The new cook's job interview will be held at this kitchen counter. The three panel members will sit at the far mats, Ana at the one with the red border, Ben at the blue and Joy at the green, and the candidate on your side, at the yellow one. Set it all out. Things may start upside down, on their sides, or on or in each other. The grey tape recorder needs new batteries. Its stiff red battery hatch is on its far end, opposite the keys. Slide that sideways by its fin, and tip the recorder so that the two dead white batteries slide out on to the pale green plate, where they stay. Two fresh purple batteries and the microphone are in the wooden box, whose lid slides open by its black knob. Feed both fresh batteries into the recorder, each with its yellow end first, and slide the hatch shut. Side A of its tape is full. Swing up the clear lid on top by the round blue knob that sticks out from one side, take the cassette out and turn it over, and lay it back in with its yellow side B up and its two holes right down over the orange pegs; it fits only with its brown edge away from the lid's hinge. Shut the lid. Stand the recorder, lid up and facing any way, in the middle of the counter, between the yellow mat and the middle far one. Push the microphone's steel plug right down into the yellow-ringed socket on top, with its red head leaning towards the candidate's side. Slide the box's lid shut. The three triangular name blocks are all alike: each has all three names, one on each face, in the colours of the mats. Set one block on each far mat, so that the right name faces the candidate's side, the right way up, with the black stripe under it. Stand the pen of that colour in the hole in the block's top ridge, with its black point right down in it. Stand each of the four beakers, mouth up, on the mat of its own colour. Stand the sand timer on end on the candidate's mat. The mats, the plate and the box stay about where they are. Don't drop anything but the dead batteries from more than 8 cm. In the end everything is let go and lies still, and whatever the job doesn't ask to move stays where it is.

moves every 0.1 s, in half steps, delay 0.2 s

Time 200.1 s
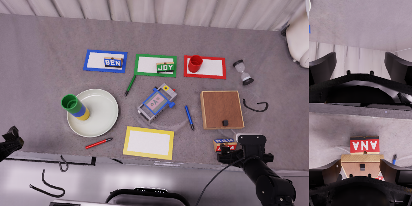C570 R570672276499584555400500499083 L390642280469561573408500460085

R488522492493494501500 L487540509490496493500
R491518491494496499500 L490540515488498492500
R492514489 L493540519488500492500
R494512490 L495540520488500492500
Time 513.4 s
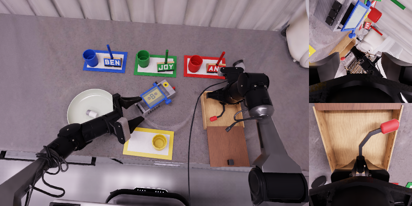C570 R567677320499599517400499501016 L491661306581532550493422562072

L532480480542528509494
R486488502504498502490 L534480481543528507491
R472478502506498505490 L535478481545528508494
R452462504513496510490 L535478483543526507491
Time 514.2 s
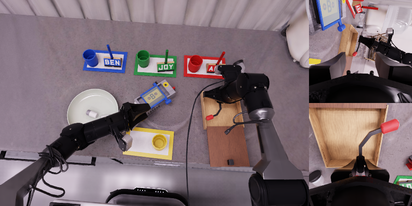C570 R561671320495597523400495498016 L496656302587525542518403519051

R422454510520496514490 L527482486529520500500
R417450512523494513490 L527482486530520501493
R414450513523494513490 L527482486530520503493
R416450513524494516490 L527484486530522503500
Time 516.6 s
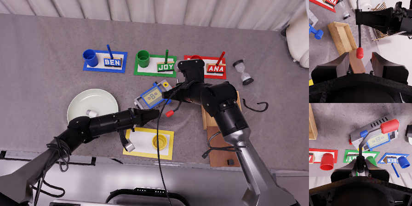C570 R522651319474585546404482478016 L504653300595517528526410466039

R490480515508502506490
R493486510506502505490
R495494506
hold
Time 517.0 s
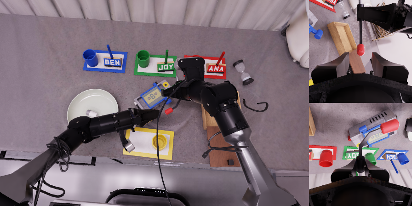C570 R521649321473583549404481478016 L504653299595517528526410466039

hold
hold
hold
L509498504
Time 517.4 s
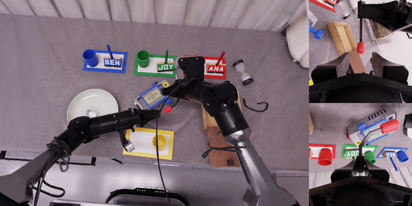C570 R520648322472581551404480479016 L504653299595517528526410466039

L519498507
L527502508
L529508514498496499500
L529512518498494499500
L526512519498494499500
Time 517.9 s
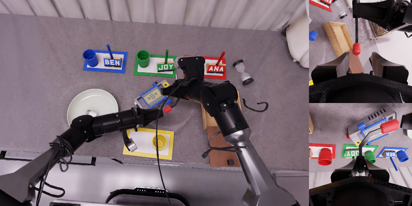C570 R520648322472581551404480479016 L507651299595515526524410464039

L518508518
L515508516
L513506515
L516506514
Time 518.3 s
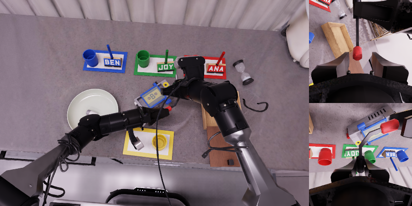C570 R520648322472581551404480479016 L511653301595515526524410464039

L512504512
L512506512
L512506512
L510506511
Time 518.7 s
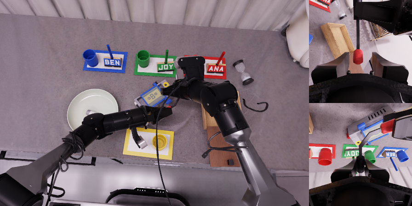C570 R520648322472581551404480479016 L513653302595515526524410464039

L506504512
L500502509
L498502508
L499500506
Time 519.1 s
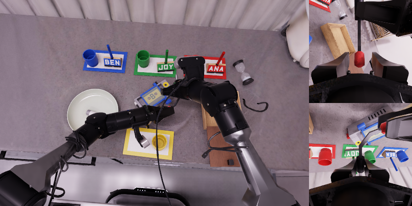C570 R520648322472581551404480479016 L515654302595515527524410464039

L499502506
L499500506
hold
hold
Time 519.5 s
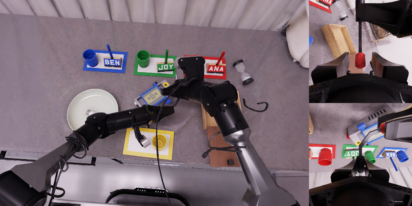C570 R520648322472581551404480479016 L515654303595515528525410465039

L500500500500500500461
L500500500500500500461
L500498500500500500476
L500500500500500500485
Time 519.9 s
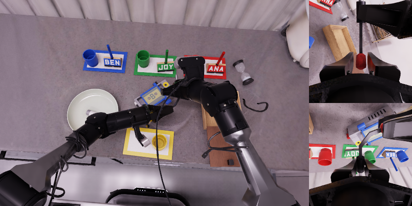C570 R520648322472581551404480479016 L515654303595515528525410465020

L500500500500500500485
L500500500500500500485
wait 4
R500500500500500500521
R500500500500500500521
R500500500500500500516
hold
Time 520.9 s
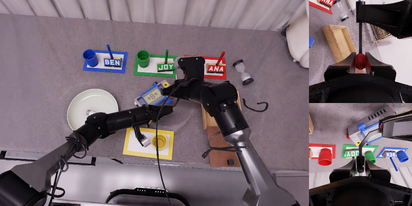C570 R520648322472581551404480479026 L515654303595516528525410465016

hold
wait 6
R508490484496500498500 L498492504492498494490
R513478468493498497500 L497486507485494489490
R524458467496504498500 L493478514476488480490
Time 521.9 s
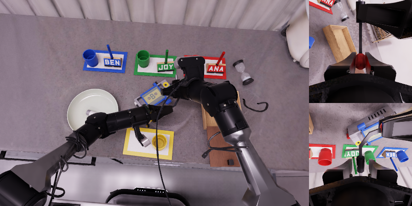C570 R520648322472581551404480479035 L515654304595516529525410465016

R532440471503508499500 L491472518473486474490
R550450464507516499500 L490474517472484471490
R570470456509520495500 L491478514472486471490
R573490457505520494500 L493484510476490475490
